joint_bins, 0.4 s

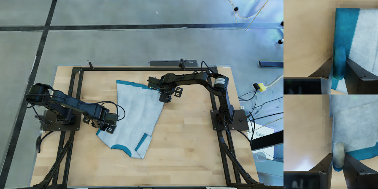R joints -20 120 78 -49 25 -92, 207 -141 23, 38 -17 -91, 35 94 -3, 12. L joints -7 86 38 -45 4 -75, -44 268 17, -7 7 -99, -38 -92 -4, 12. Camera -298 38 1049, 41 -1 -91, -1 -100 1

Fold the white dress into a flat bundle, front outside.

122 136 141 132 127 104 0 119 132 132 130 128 102 0
